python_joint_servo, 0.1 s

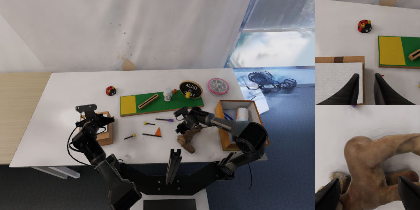R joints 45 89 -50 -5 49 17, 217 -114 90, 16 2 -99, 50 -86 6, 71. L joints 38 35 -45 -29 62 35, 192 335 283, 76 11 -64, 14 -99 0, 19. Camera -196 46 966, 55 1 -84, 0 -100 -1
right.servo_j([0.780, 1.547, -0.877, -0.092, 0.850, 0.293])
right.gripper.move(0.071)
left.servo_j([0.668, 0.602, -0.781, -0.503, 1.076, 0.613])
left.gripper.move(0.019)

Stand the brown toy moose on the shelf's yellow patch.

right.servo_j([0.751, 1.619, -0.858, -0.047, 0.763, 0.224])
right.gripper.move(0.072)
left.gripper.move(0.020)
